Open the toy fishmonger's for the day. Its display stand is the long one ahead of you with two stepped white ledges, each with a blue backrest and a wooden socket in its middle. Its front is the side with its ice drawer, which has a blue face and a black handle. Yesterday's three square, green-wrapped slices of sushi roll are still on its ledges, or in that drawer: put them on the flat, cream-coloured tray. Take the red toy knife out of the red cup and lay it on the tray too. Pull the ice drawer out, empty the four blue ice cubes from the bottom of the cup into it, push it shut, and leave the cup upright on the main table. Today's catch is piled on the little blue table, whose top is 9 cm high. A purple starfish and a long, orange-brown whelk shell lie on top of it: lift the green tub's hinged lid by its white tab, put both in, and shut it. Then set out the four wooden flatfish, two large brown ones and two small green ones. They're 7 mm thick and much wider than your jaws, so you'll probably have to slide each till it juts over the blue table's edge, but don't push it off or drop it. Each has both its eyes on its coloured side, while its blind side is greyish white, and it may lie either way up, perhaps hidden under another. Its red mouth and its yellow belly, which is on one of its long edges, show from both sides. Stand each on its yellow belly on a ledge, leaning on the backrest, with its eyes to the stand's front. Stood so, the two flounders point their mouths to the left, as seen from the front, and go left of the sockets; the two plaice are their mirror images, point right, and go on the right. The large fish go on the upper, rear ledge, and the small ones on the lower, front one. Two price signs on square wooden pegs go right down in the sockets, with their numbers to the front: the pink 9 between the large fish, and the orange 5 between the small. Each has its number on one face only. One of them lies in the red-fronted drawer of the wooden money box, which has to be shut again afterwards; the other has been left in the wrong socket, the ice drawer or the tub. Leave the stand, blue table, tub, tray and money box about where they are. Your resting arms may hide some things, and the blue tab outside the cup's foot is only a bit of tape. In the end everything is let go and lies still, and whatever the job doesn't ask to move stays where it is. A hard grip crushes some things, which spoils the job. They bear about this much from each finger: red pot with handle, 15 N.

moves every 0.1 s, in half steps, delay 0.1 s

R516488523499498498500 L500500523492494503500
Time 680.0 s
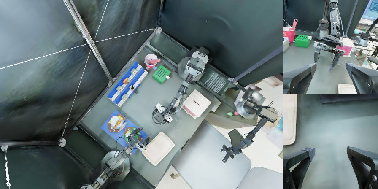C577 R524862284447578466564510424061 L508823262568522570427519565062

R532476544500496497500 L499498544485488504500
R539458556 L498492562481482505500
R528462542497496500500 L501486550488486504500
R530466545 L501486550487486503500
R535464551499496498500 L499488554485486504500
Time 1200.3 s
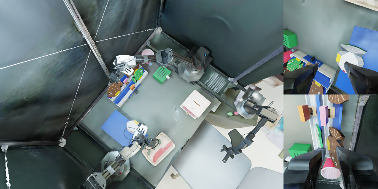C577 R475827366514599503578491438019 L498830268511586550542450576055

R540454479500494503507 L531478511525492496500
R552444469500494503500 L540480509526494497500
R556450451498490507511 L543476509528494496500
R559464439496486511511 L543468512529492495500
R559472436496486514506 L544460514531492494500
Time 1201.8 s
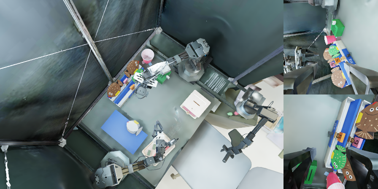C577 R499814334471595488591524467057 L524813275499533595512406532055

R513528436492472532500 L562456507544486485500
R510528439492472532500 L559462507546486484500
R507530441492472532500 L559468504546486484500
R504532441493472533500 L538482503529492492500
R505534442493472533500 L521492501513498497500
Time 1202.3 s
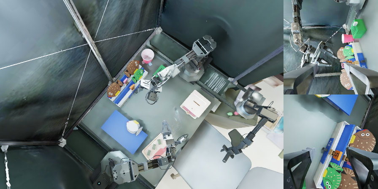C577 R501818322450583473587546482058 L535810277489504599502400504055

R507532444493470533500 L510490500506500495500
R508530443490470533500 L507486499505502493500
R505540445492472532500 L506484501505502493500
R501550446494472531500 L504482499505502496500
R504554446495470529500 L506482498506502495500
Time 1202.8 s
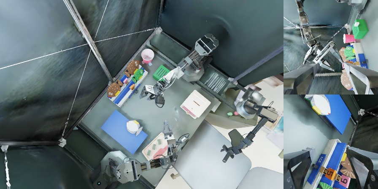C577 R502822312437564456573568494058 L536811277488502599503400503055

R506562449497472525500 L504482499506500495500
R506558452494472525500 L504482499503500495500
R504556451495472527500 L504482499503502495500
R499546457496476524500 L506484498505502496500
R494540467495482519500 L504482499505502496500
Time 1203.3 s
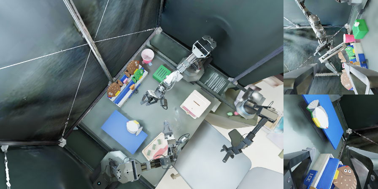C577 R502828304434545440555584502058 L537811277488502599503400503055

R495538474495486517500 L503482498506502495500
R493536478495486517500 L504480499506502495500
R493544472495482519500 L503482500505500496500
R496552465493478523500 L503484500505502496500
R496550465493478521500 L502482499505500496500
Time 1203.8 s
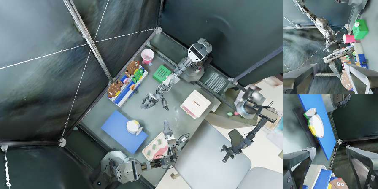C577 R501830299435531431540592503058 L537811277488502599503400502055

R494542469495482517500 L503482498505502496500
R493540475497486515500 L503482498505502496500
R492536473494486515500 L503482500505502496500
R482544468492482522500 L503482500505502496500
R477556462491476527500 L503482498505502496500
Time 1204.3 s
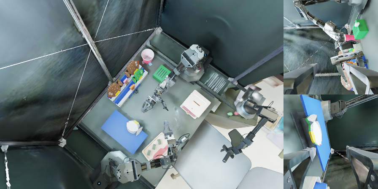C577 R500836293441514420521598502058 L537811277488502599503400502055

R484548470494482518500 L502482499505500496500
R485546478496488511500 L502482499505500496500
R487548477497490510500 L502482499505500496500
R487552480496490508500 L502482499505502496500
R488548484497492505500 L504482499505502496500
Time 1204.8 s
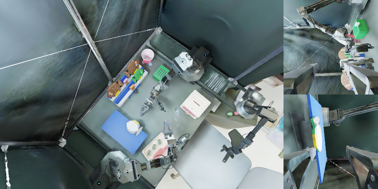C577 R496843288449503414507600499058 L537811277488502599503400502055

R487540487497494505500 L503482500505502496500
R492538486498494504500 L503482498505502496500
R493534491500494503500 L502484499505500496500
R495530491 L502482499505500496500
R494522489501496502500 L503482498505502496500
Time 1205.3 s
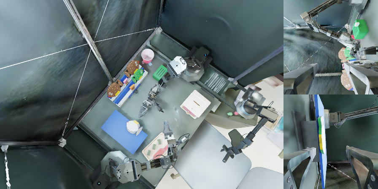C577 R494848286452498412502600497058 L537811277488502599503400502055

R494514487 L504482499503502495500
R494512489 L503482500505502496500
R497514492 L502482499505500496500
R499516493 L502482499505500496500
R499516496 L502482499505500496500
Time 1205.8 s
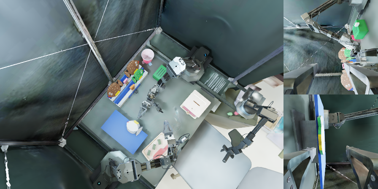C577 R493848285453497412500600497058 L537811277488502599503400502055

R501518494 L503482500505502496500
R501518494 L503482500505502496500
R502516493 L504484499505502496500
R501518494 L502482499505500496500
R501516494 L502482499505500496500
R501518494 L502482499505500496500
R501518494 L503482500505502496500
R499516496 L504482499503502495500
R501518494 L503482500505502496500
R501514494 L504482499505502496500
R502514496 L502482499505500496500
R500512497 L503482498505500496500
R500512497 L502480499505500496500
R502516496 L503482498505502496500
R500512497 L504482499505502496500
R502512496 L503482500505502496500
R502512496 L504482499505502496500
R500512497 L503482500505500496500
R502512496 L504482499505502496500
R500512497 L503482498506502495500
R500512497 L503482500505502496500
R500510497 L503482500505500496500
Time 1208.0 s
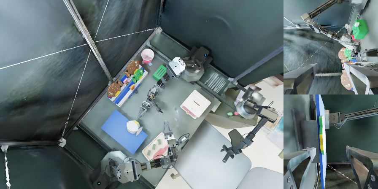C577 R493849285453498412500600498058 L537811277488502599503400502055

R502510496 L502482499503500495500
R502508496 L502482499505500496500
R502508496 L502482499505500496500
R502508499 L504480499505502496500
R498520484 L504482499505502496500
R493530475 L504480499506502495500
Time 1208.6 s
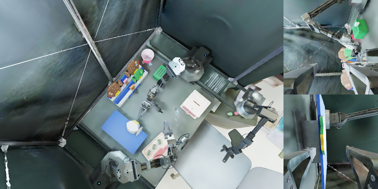C577 R493849284453498412500600498058 L536811277488502599503400502055

R497526477 L504480499505502496500
R498516471 L504482499505502496500
R494510469 L504482499505502496500
R494506469 L503482500505500496500
R496504472 L503482498505502496500
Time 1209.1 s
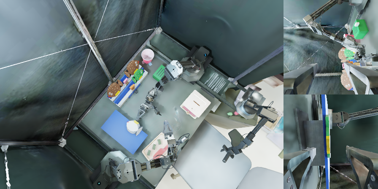C577 R490853280453498412501600498058 L537811277488502599503400502055

R497506477 L503482500505500496500
R497502477 L503482500505500496500
R495504478 L503482498505502496500
R497502477 L502482499505500496500
R500502484 L503482500505502496500
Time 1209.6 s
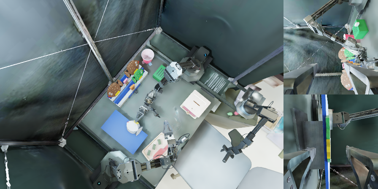C577 R488853277453498412501600498058 L537811277488502599503400502055

R504498492 L503482500505502496500
R503500495 L504482499505502496500
R505500493 L503482498505502496500
R505498493500500500460 L503482498505502496500
R505500493500500500460 L502480499505500496500
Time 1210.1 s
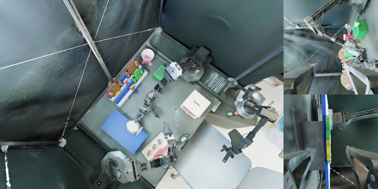C577 R487853276453499412501600498058 L537811277488502599503400502055

R503500495500500500460 L502480499505500496500
R505498496500498500474 L503482498505502496500
R505500496500498500488 L503482498506502495500
R505500496500500500494 L503482500506500495500
R505498496500500500494 L503482500505502496500
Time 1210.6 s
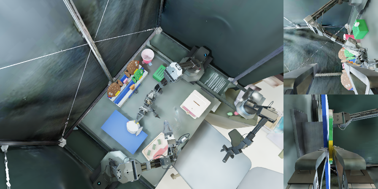C577 R488853276453499412501600498007 L537811277488502599503400502055

R505498496498498501494 L503484500505502496500
R503498495 L503482500505502496500
R503500498 L502482499505500496500
R503500495 L503482498505502496500
L502482499505500496500
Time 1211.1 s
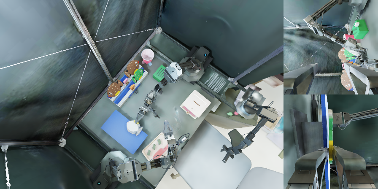C577 R488853276453498412501600498007 L537811277488502599503400502055

R503500495 L503482500505502496500
R503500498 L503480498506502495500
L502480499503502495500
L502482499503500495500
L502482499505500496500
R502500496 L503480498505502496500
L504480499506502495500
L504480499506502495500
R502496496 L504482499505502496500
L502482499503500495500
L503482498505502496500
R502496499 L503482498505502496500
L503482500505502496500
R502496499 L503482500505500496500
L503482500505500496500
L502480499505500496500
L502480499506502495500
L504480499506502495500
L504482499505502496500
L502484499505500496500
L503482498505502496500
R501476504 L503466498505502493500
R503454510 L503450498505502491500
R515436519500498500494 L503450498505502491500
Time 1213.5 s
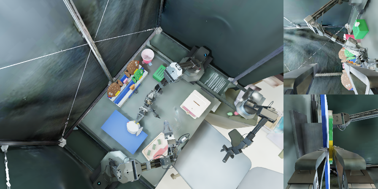C577 R488852275454498411501600497007 L537810277488502599503400502055

R521432530502494499494 L503458498505502491500
R533442545502488499494 L502468496504500492500
R541452555501482502494 L500470497505500493500
R545458557501480502494 L500470497505502493500
R549458556501480502494 L500470497505502493500
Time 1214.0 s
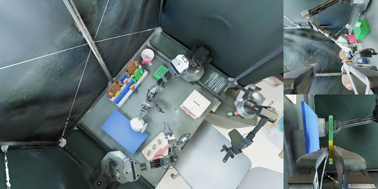C577 R496839281463498407502600497007 L537808277488502599502400502055

R555456553500478500494 L500472497505502493500
R551460552502478499494 L500472497505502493500
R549462553502480499494 L500472497505502493500
R552462553503478500494 L500472497505502493500
R552464550501478502494 L500472497505502493500
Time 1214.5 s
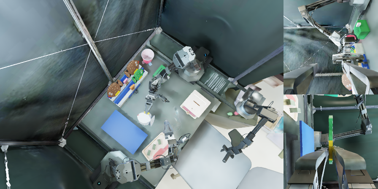C577 R507830289479498402502600497007 L537808277488502599502400502055

R551466552502478499494 L500472497505502493500
R552464553502478499494 L500470497505502493500
R550468550502480499494 L500470497505502493500
R550468550502480499494 L498472517505500493500
R551466552500478497494 L497474535506500495500
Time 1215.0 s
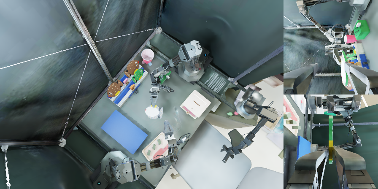C577 R520819300500498400502600498007 L537808277488502599502400502055

R550466550500480497494 L494476548508500497500
R542472543500484497494 L491478550508500497500
R534480537500486497494 L497482541505500496500
R526486530500490497494 L499482531506500498500
R520490525502492496494 L501482524505500496500
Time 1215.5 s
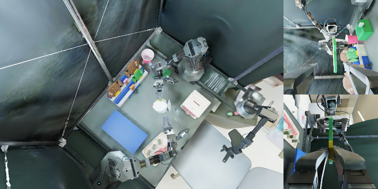C577 R531811308516497401502600498007 L536808285488502599502400502055

R513492523502494496494 L499480521506500498500
R509496518 L501482517506500498500
R505498516500498497494 L501480514505500496500
R504498515 L501480514505502496500
R499500511502500499494 L500486510505502496500
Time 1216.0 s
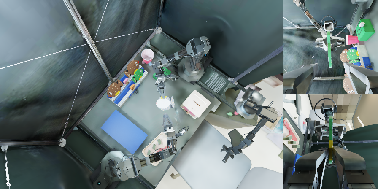C577 R535808312522498402503600498007 L536808288489502599502400502055

R495500507500502500494 L498490504
R494500502 L498492501
R491500502 L498494501
R490502503 L498490501
R490502503 L497490500
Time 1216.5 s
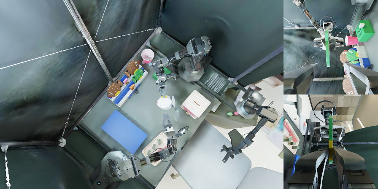C577 R536807312523498403502600499007 L536808289489502599501400502055

R490502503 L497488500
R490504503 L497488500
R490502503 L498490501
R491502502 L498486501
R493504501 L498490501
R496504501 L498492501
R496504501 L497490500
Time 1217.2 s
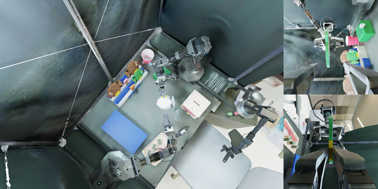C577 R536807312522498402502600498007 L536808289489501599501400501055

R496504501 L497492502
R497504500 L497490500
R497504500 L498492501
R497504500 L498490501
R498504501 L498490501
L498490501
L498490501
L497492500
L497490500
L498490501
L498492501
L497492500
L498490501
L497490500
L498490501
L498486520
L498480540503500495500
L497480535
L498480537
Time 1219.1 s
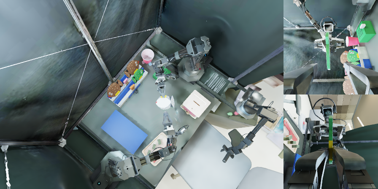C577 R535807313521498402503600498007 L536808292489501599501400501055

L504478535
L504478528
L499480528
L503480526
L501480524
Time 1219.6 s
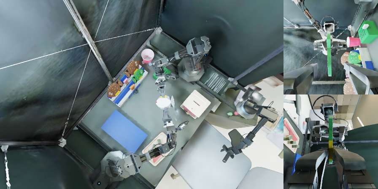C577 R535807313521498402503600498007 L536807298489501599500400501055

L501480524
L502478519
L500486510
L501494502502500499500
L500496500
